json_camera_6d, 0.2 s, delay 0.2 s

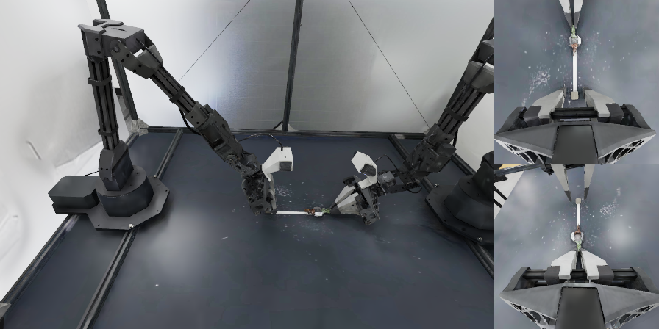R 243 128 719, -83 46 31, 3 -52 85, 5. L 68 112 713, 52 68 51, -2 61 -79, 37. Camera 552, 0 -79 -61
{"right": {"position": [0.243, 0.128, 0.719], "rotation": [-0.558, -0.714, -0.422, 0.028, -0.525, 0.851], "gripper": 0.005}, "left": {"position": [0.068, 0.112, 0.713], "rotation": [0.854, -0.399, -0.334, -0.024, 0.611, -0.791], "gripper": 0.037}}

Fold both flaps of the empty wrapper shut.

{"right": {"position": [0.245, 0.130, 0.719], "rotation": [-0.565, -0.710, -0.420, 0.026, -0.525, 0.851], "gripper": 0.000}, "left": {"position": [0.129, 0.106, 0.702], "rotation": [0.710, -0.544, -0.447, -0.031, 0.611, -0.791], "gripper": 0.047}}
